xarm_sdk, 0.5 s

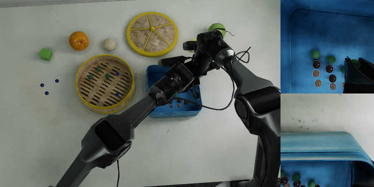R 423 -196 26, -8 0 -100, -2 -100 1, 3. L 373 -115 47, 22 -12 -97, 2 -99 13, 15. Camera 56 34 855, 35 -1 -94, -7 -100 -1
right.set_servo_cartesian([422.9, -195.7, 25.5, 179.7, 4.7, -1.0])
right.set_gripper_position(24)
left.set_servo_cartesian([372.8, -115.3, 46.7, 172.4, -12.5, 3.1])
left.set_gripper_position(129)

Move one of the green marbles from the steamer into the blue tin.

right.set_servo_cartesian([422.9, -195.7, 25.6, 179.6, 4.7, -1.0])
right.set_gripper_position(0)
left.set_servo_cartesian([371.9, -119.3, 19.7, 173.1, -12.9, 2.6])
left.set_gripper_position(76)
